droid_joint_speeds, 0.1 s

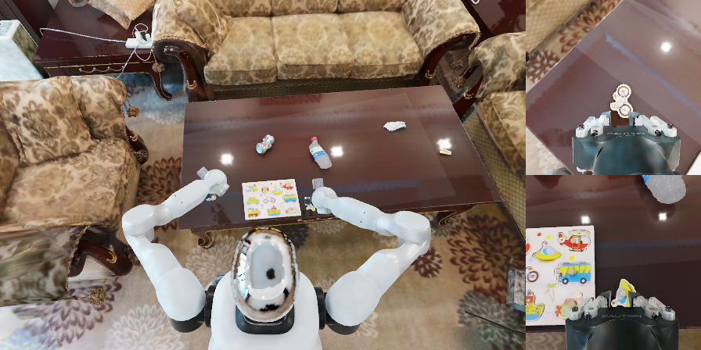R joints 16 42 -76 91 120 -23 40, 543 -218 560, 38 4 -92, 7 -100 -1, 29. L joints -10 -51 62 -76 -148 -5 -69, 568 282 554, 21 23 -95, 74 -67 0, 30. Camera -92 -2 1929, 50 2 -87, 2 -100 -1

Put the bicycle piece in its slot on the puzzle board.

[0.23, -0.09, -0.29, -0.28, -1.26, -0.56, -1.57, 0.70, 0.00, 0.00, 0.00, 0.00, 0.00, 0.00, 0.00, 0.70]
